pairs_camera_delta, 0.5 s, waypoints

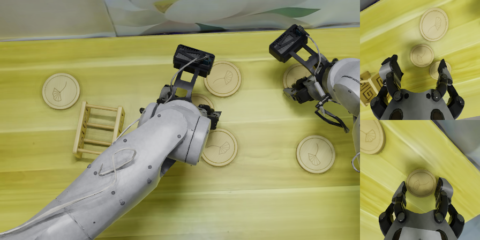R 243 -80 1196, -27 -9 96, 74 -65 15, 77. L 23 -24 1148, 13 -18 97, 95 29 -7, 94. Camera 1163, 0 -23 -97

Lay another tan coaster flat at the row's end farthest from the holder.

R: position x=-1 y=+1 z=+4 rotation rx=+0.1 ry=+0.1 rz=+0.0 grip=+18 | L: position x=+6 y=+1 z=+9 rotation rx=-1.1 ry=-0.4 rz=+0.6 grip=+1
